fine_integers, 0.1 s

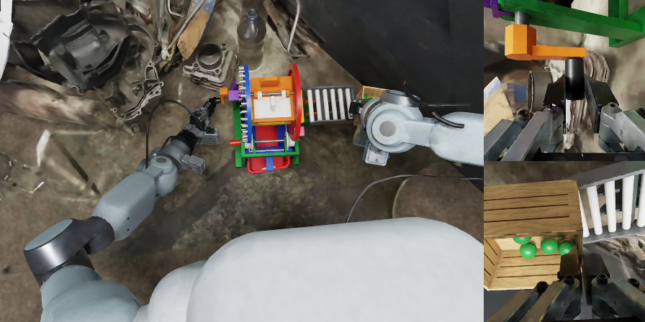R 426 -279 280, 48 -13 -87, 25 97 0, 3. L 537 92 94, 79 -52 -32, -37 0 -93, 16. Camera 104 48 1194, 22 -2 -98, -9 -100 0
42647,-27853,27996,3296,26031,-906,347,53663,9238,9413,-12649,18530,-14935,1641

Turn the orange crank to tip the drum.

43817,-24436,28973,2472,26100,-681,0,53666,9247,9415,-12645,18536,-14943,0
